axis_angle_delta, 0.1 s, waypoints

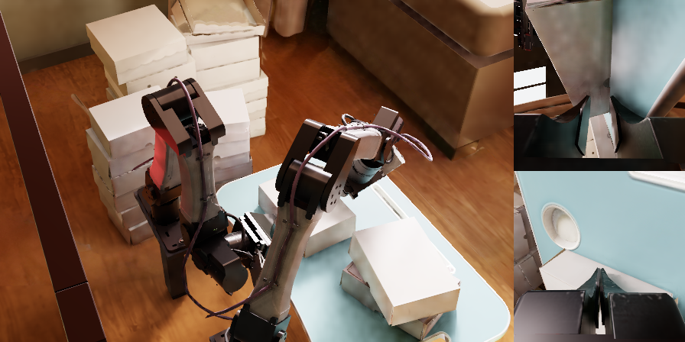R 355 92 297, 12 47 -88, 16 -88 -45, 0. L 184 85 279, 96 7 -28, -29 2 -96, 26. Camera -263 -744 1341, 32 64 -69, 89 -45 0

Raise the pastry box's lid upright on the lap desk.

right position: -0.7 0.6 1.3; rotation: 0.70 -0.70 -0.15 3.2
left position: 0.9 -0.6 0.2; rotation: -0.98 -0.12 -0.14 2.1; gripper: 2.6
